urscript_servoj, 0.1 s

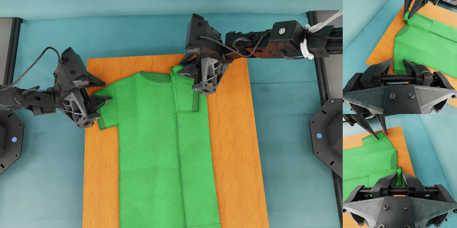R joints -28 6 37 77 14 -90, 165 -43 96, 9 71 -70, 99 -14 -1, 11. L joints 12 -13 61 104 11 -116, 110 152 90, 32 -63 -71, -88 -47 1, 38. Camera -148 -22 781, 28 1 -96, -1 -100 -1
servoj([-0.4827, 0.1059, 0.6401, 1.3448, 0.2498, -1.5752]) # right
rq_move(209) # right
servoj([0.2067, -0.2188, 1.0709, 1.8188, 0.1878, -2.0277]) # left
rq_move(99) # left

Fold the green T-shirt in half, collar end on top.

servoj([-0.4709, 0.1109, 0.6403, 1.3010, 0.2473, -1.5353]) # right
rq_move(255) # right
servoj([0.2125, -0.2143, 1.0756, 1.8428, 0.2060, -2.0466]) # left
rq_move(117) # left
